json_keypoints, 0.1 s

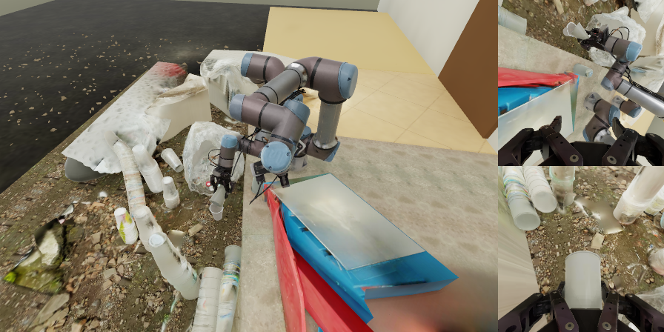R 395 416 138, 15 38 -91, 92 -40 -1, 63. L 114 585 523, -14 -65 -74, 29 -74 60, 88. Camera 192 1258 1171, 5 -72 -69, -100 -6 0
{"right": {"points": [376.3, 370.3, 247.9, 356.8, 432.1, 138.8, 432.8, 399.2, 138.0]}, "left": {"points": [131.0, 663.2, 611.9, 130.0, 544.7, 555.1, 98.8, 624.8, 490.3]}}

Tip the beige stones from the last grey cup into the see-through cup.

{"right": {"points": [381.0, 380.9, 247.1, 376.7, 428.4, 134.9, 416.1, 411.3, 134.4]}, "left": {"points": [131.0, 663.2, 611.8, 130.0, 544.6, 555.0, 98.8, 624.7, 490.3]}}
